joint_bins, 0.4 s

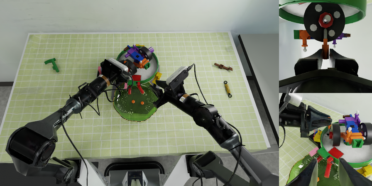R joints 28 61 -48 35 19 -39, 284 -90 292, 67 59 -45, 66 -75 1, 26. L joints -25 96 -57 30 -23 -27, 428 32 233, 76 -59 -26, 61 79 -2, 12. Camera -3 1 868, 41 -4 -91, -4 -100 3

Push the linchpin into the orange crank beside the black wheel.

128 128 128 128 128 128 68 127 128 127 130 132 124 0
